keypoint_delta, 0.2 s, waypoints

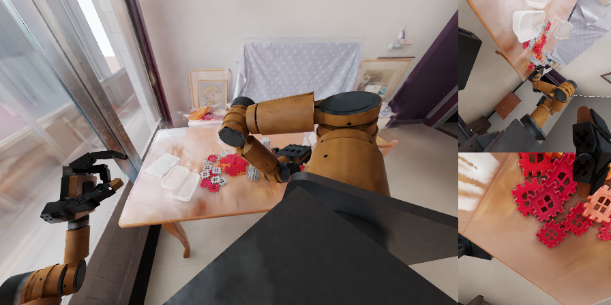R 368 649 614, 13 99 -9, -98 11 -16, 69, tips -95 -71 152, -117 -141 152, -93 -160 152, -38 -90 42, -19 -109 35. L -334 351 302, 97 -2 26, -26 -10 96, 69, tips -93 70 152, -117 143 154, -92 160 151, -37 91 42, -18 109 35. Base. Head -38 42. Camera 679, 0 66 75, 100 0 0

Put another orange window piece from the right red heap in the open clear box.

R499502502496501499505500500t501500500i500500500m499499500r500500500l500500500 L500500500501501496499500504t500500500i500500500m500500500r500500500l500500500 B500500500 E500500
